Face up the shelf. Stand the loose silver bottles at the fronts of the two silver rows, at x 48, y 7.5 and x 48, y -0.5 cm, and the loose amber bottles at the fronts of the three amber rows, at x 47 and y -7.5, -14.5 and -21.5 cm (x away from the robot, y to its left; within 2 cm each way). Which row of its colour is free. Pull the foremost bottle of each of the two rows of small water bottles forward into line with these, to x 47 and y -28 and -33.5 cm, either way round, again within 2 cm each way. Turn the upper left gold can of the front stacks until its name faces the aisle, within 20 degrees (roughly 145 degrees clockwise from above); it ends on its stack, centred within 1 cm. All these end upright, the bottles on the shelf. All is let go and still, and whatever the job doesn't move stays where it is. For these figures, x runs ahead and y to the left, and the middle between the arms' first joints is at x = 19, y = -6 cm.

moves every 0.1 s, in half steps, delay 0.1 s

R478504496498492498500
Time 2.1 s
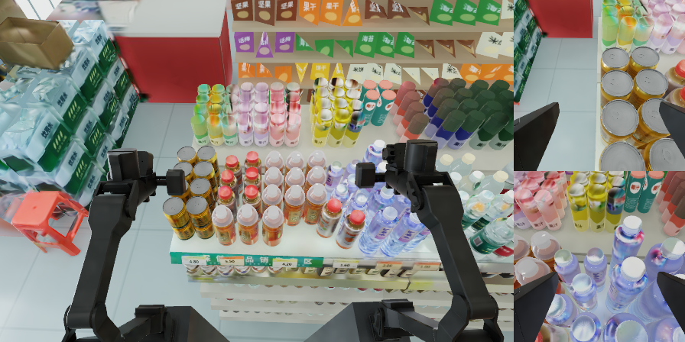C555 R584665371498563578600500503086 L433666366500564577600500500086

R453510489496484498500
R410518481492470497500
R384524475488460495500
R366524472490458495477
R361526470490462495477
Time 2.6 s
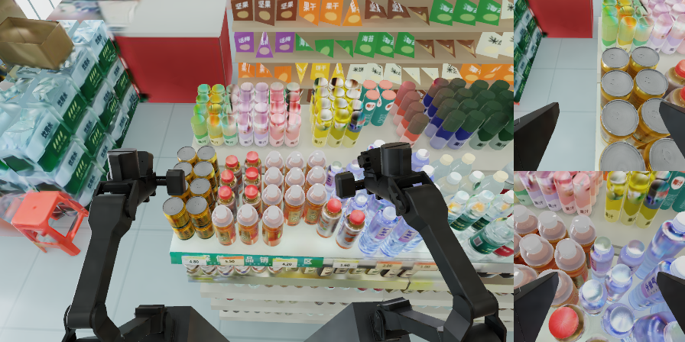C555 R565669366483568571597498525080 L433666366500564577600500500086

R359526470490466495490
R359526470492468497510
R363528470492468497500
R361526468492468497500
R361524468492468495500
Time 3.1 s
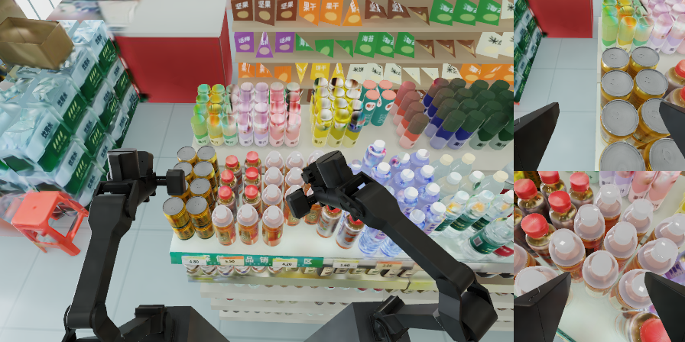C555 R530675359466574558585497553064 L433666366500564577600500500086

R359524470492468495500
R361522470490466497500
R361524468490464497500
R367522468490460495500
R369522470490456495500
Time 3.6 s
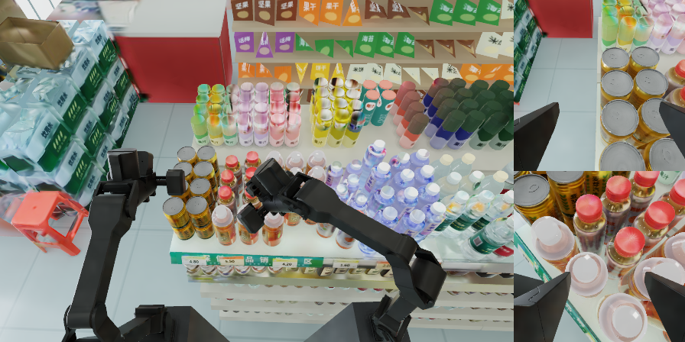C555 R495682351454580540566500575064 L433666366500564577600500500086

R404514477492466495500
R435510483494476496500
R469506492498488498500
R490504499
hold
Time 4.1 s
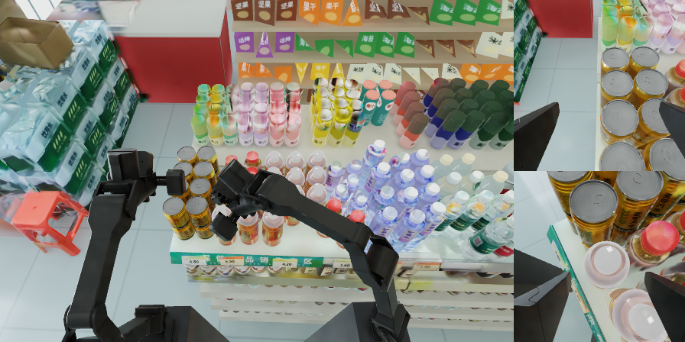C555 R477685347450583524547503588064 L433666366500564577600500500086

hold
hold
hold
R492512503
R487522509
R479534512
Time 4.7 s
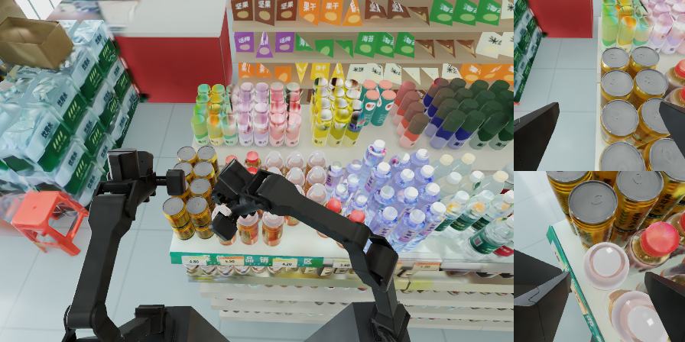C555 R477685347450583524547503588064 L433666366500564577600500500086

R477536514
R479532510
R483528509
R490514505500502500460
R496504500500500500460
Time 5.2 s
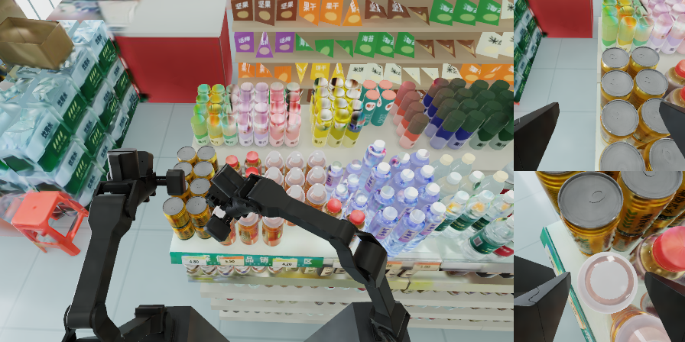C555 R472694350450583524547503588058 L433666366500564577600500500086

R500500500500500500460
R500498500500500500460
R500498500500500500460
R500498500500500500460
hold
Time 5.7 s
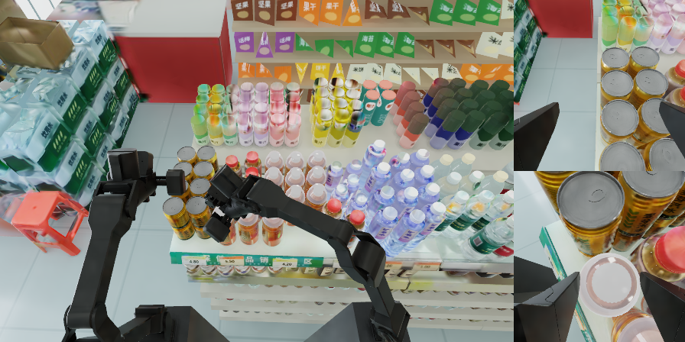C555 R472695350450583524547503588048 L433666366500564577600500500086

hold
R500490500
R500484500
R500478500
R498472498
R498478500
R500490500
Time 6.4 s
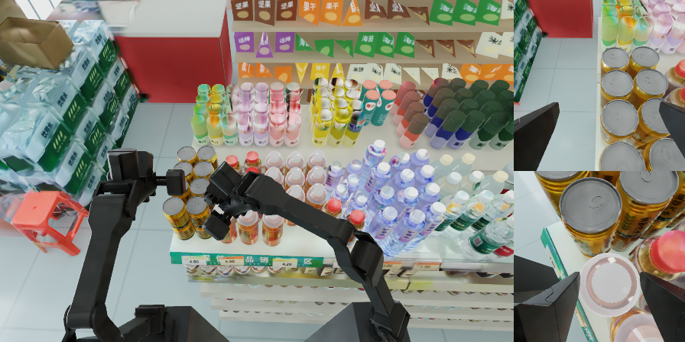C555 R472692350451584524548503588048 L433666366500564577600500500086

hold
hold
R498494498
R500494500
R498496500
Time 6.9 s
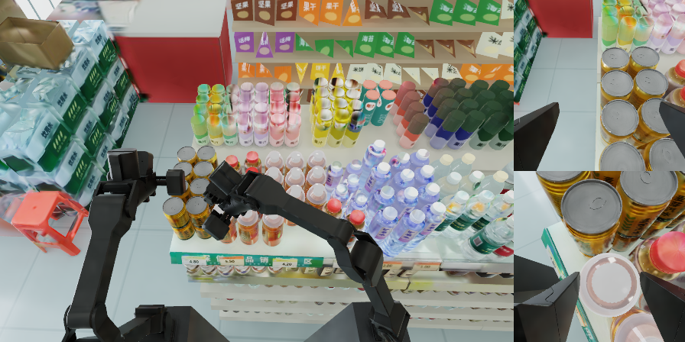C555 R472691350451584524548503588048 L433666366500564577600500500086

hold
hold
R498498480
R499498460
R509500431
R521500412
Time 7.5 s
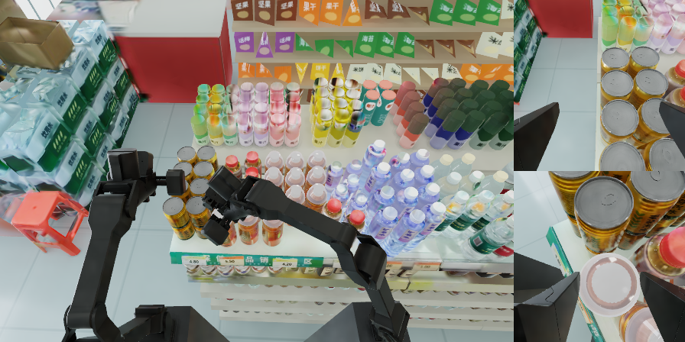C555 R472691344451584524547502588048 L433666366500564577600500500086

R560502419
R594504437
R618504465
R627504484
R630504496
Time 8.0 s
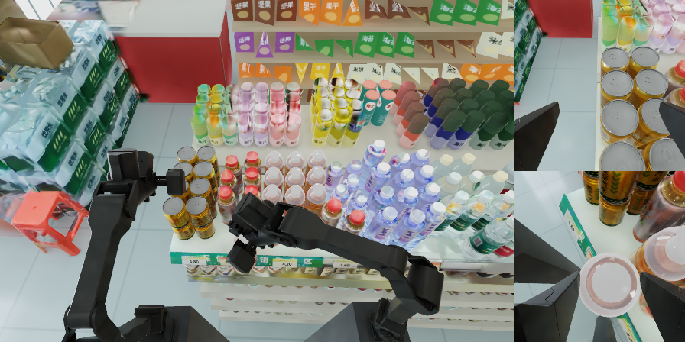C555 R489690329451583525548502588048 L433666366500564577600500500086

R630504492
R621508513
R611510530500500498490
R578510554
R551512568
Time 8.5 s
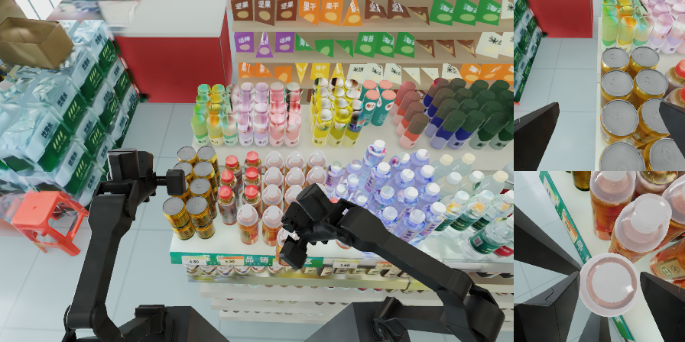C555 R522691333450583525548503587048 L433666366500564577600500500086

R527512568
R515514561
R503516536
R499522514
R498516502
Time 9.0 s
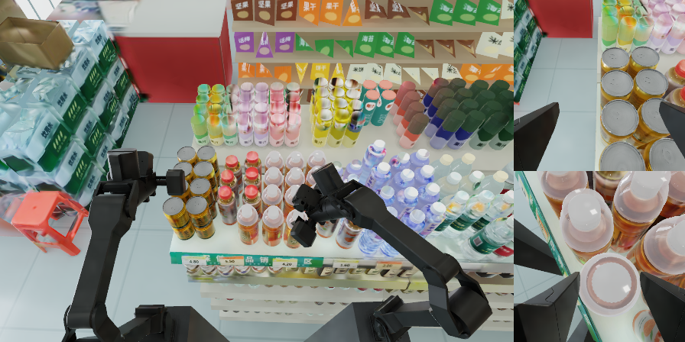C555 R527694346450583525548503588048 L433666366500564577600500500086

R498508500
R500506498
R502506498
R502506498
R500506498
R500504498
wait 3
R500502500500500498516
R500502500500500498516
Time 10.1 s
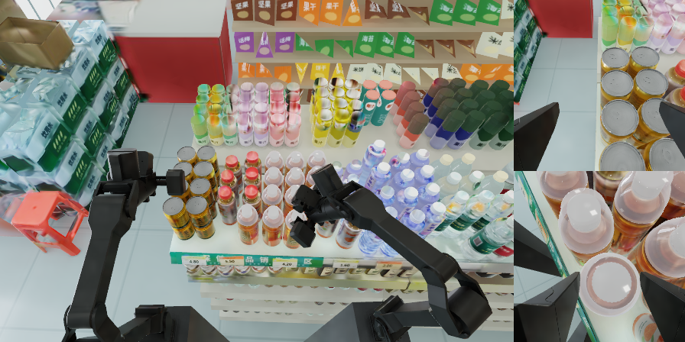C555 R527694346449582525548503588048 L433666366500564577600500500086

R500500500500500498516
hold
R510482495
R519466491
R542456493500508500500
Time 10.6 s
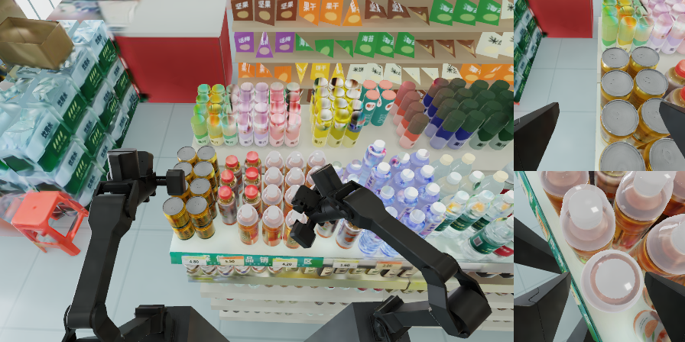C555 R528693345451583524548503588064 L433666366500564577600500500086

R556452498498516498500
R582468518498536494491
R603486534495552492491
R605500540493556492500
R595504537493552492500
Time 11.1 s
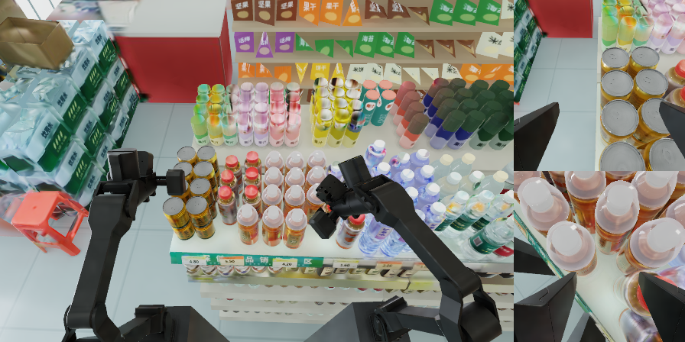C555 R546686349462586534570503572055 L433666366500564577600500500086

R564506525496536494500
R543506517498526494500
R521502508500512498500
R508500503
hold
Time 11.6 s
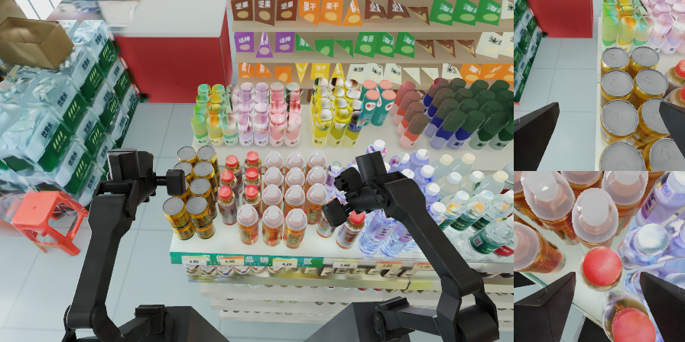C555 R558688354474588539585501553056 L433666366500564577600500500086

hold
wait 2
R490516503
R484534507
R483542513
R487540517
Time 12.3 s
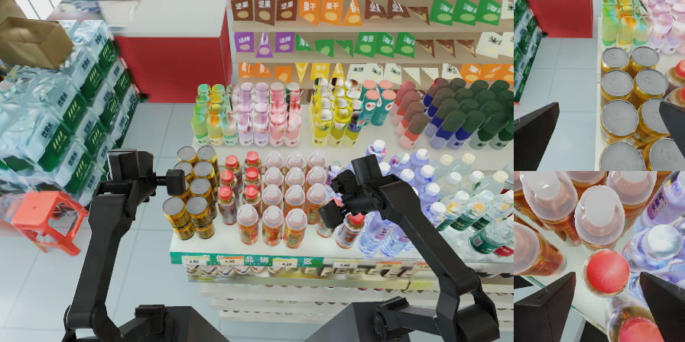C555 R556692355474588539585502553056 L433666366500564577600500500086

R493524511500502500460
R498508504500502500460
R500498500500500500460
R500498500500500500464
R500500502500500500464
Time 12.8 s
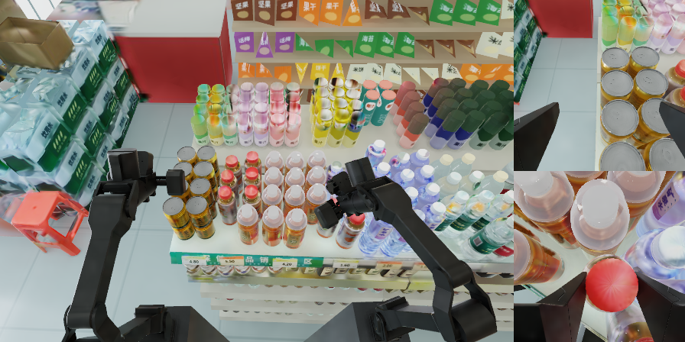C555 R555696356474588539585502552036 L433666366500564577600500500086

R500500502500500500464
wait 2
R500490500
R500484500
R498478498
R496478500
R498486500
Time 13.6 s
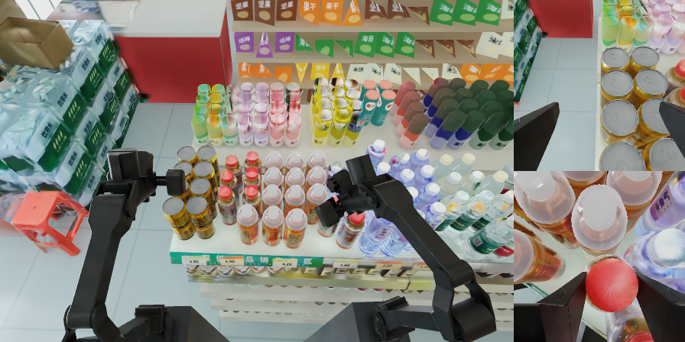C555 R555694356474589539585502552036 L433666366500564577600500500086

R498494500
hold
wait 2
R491498481500498500490
R481498463500496500490
R463496435500492500490
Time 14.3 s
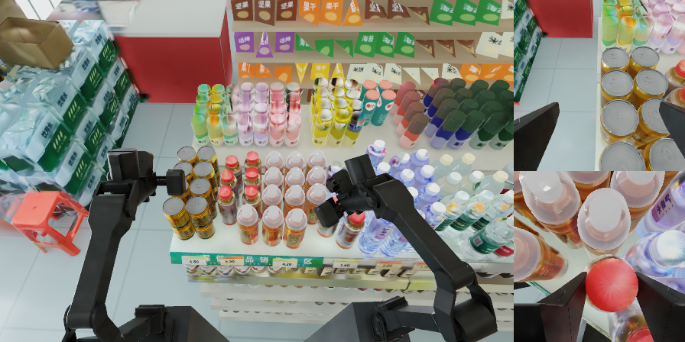C555 R554692354474589538585501553036 L433666366500564577600500500086

R454496415500490502490
R443498404500488502490
R441498406500488502490
R424496419500488500490
R409498435498488500490
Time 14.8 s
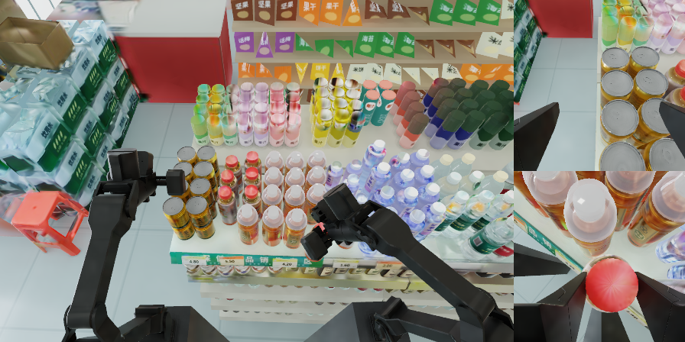C555 R541691333470588536579502561036 L433666366500564577600500500086

R385496465500486502490
R371494488500484504490
R362496506500484502490
R363494512502486502490
R363496516502486502490
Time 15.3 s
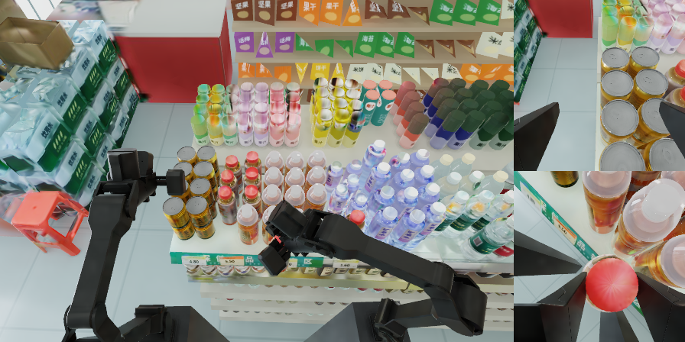C555 R511691327465588531570502571036 L433666366500564577600500500086

R363492518502486502490
R370494528500486502490
R374496536500484502490
R406498555500486502490
R435502567502486502490
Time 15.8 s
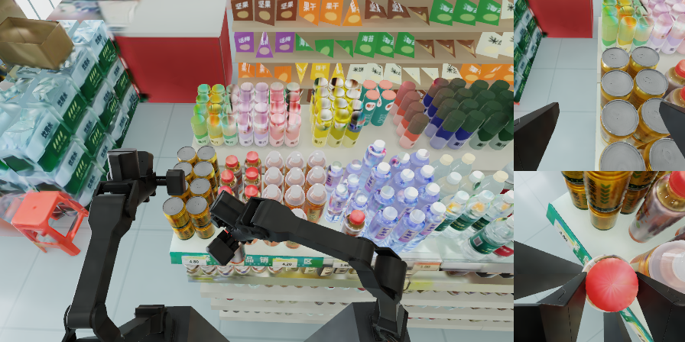C555 R481691333461588528562503578036 L433666366500564577600500500086

R467504573502490502490
R485506567502492500490
R495514540
R499518516
R498514500
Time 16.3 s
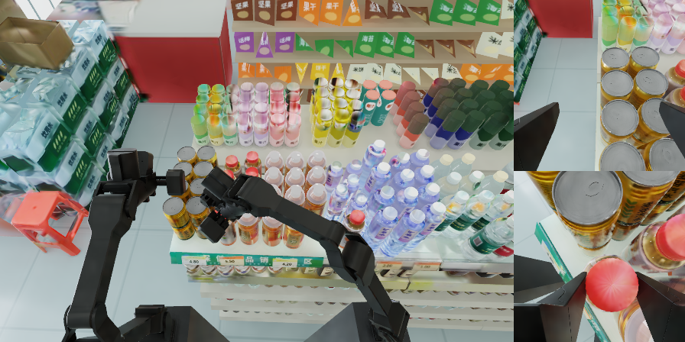C555 R472695348460588525556502583036 L433666366500564577600500500086

R498504500
hold
hold
R500500500500500500521
R500500500500500500521
R500498500500500500520
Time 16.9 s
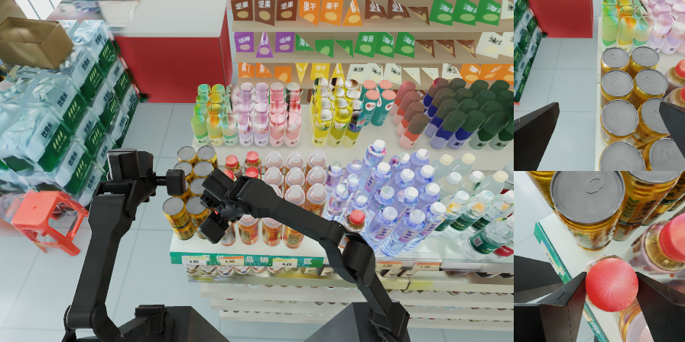C555 R472695348459588525555502583045 L433666366500564577600500500086

hold
R510484493
R517468489
R539450491498510498507
R556442492496520496507
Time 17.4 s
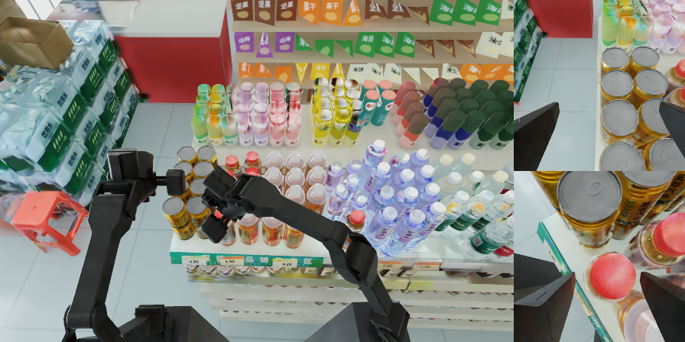C555 R474691347459588525556502583057 L433666366500564577600500500086

R578464498491536493505
R591488505491546491500
R573510507491540491500
R548514504494528494500
R522508500498512496500
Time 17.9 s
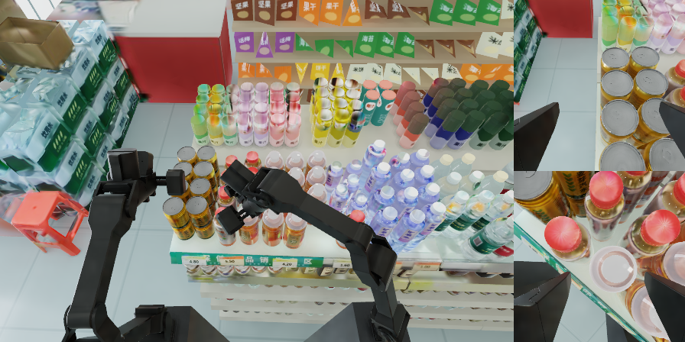C555 R491685348472591530577502564064 L433666366500564577600500500086

R508504501
hold
hold
hold
R498510506
R495520510
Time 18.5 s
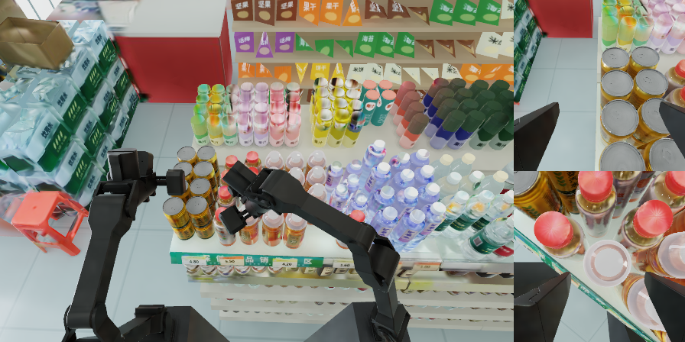C555 R493686348475592531580502560064 L433666366500564577600500500086

R491532513
R489538515
R491532513
R493526509
R496514506500500500460
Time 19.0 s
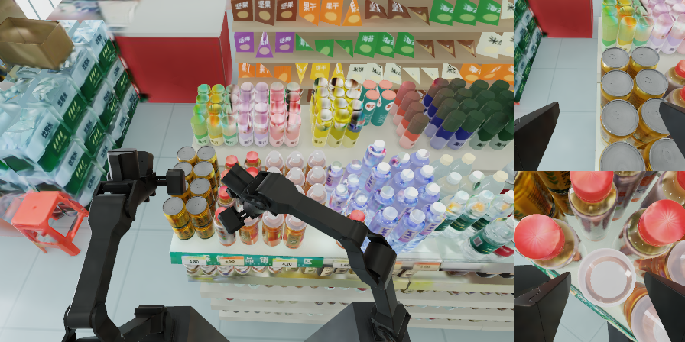C555 R491693351475592531580501560064 L433666366500564577600500500086

R498506502500500500460
R500500500500500500460
R500502500500500500460
R500500502500502500460
R500500500500500500460
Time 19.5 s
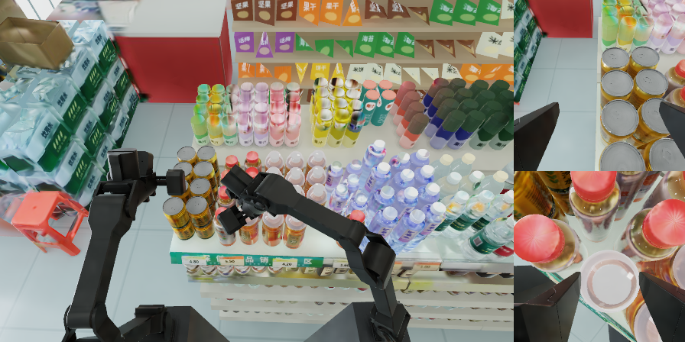C555 R490694351475592531580502560046 L433666366500564577600500500086

hold
hold
R500492500
R502484500
R500478498
